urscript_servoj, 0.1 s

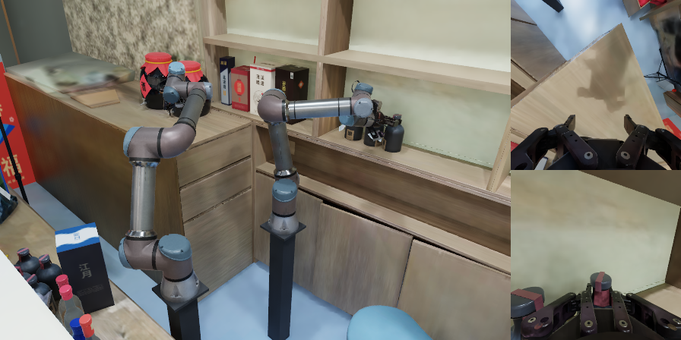R joints 306 -101 94 21 57 -7, -246 -822 478, -35 -91 -21, -93 36 0, 31. L joints 40 -63 48 -103 -80 -15, 640 -179 453, 43 -24 -87, 53 85 2, 88. Camera -1034 904 1119, 63 -62 -46, -70 -71 0
servoj([5.3362, -1.7673, 1.6400, 0.3646, 0.9989, -0.1202]) # right
rq_move(166) # right
servoj([0.7003, -1.0960, 0.8436, -1.7918, -1.3997, -0.2596]) # left
rq_move(0) # left

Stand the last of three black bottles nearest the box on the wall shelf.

servoj([5.3267, -1.7817, 1.6534, 0.3670, 0.9896, -0.1230]) # right
rq_move(57) # right
